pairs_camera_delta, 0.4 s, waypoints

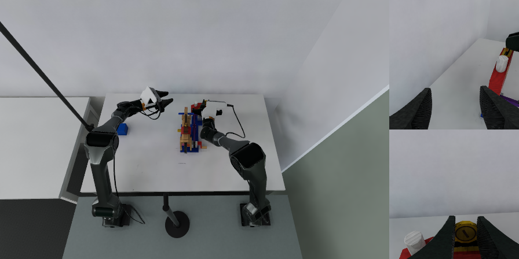R 58 -136 1015, -3 -73 68, 99 5 10, 24. L -134 -163 1011, 82 -32 47, 53 74 -41, 50. Camera 980, 1 -50 -87

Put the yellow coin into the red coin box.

R: position x=+0 y=+2 z=+3 rotation rx=-0.1 ry=+0.1 rz=+0.0 grip=-24 | L: position x=+0 y=+0 z=+0 rotation rx=+0.1 ry=+0.0 rz=+0.1 grip=+1
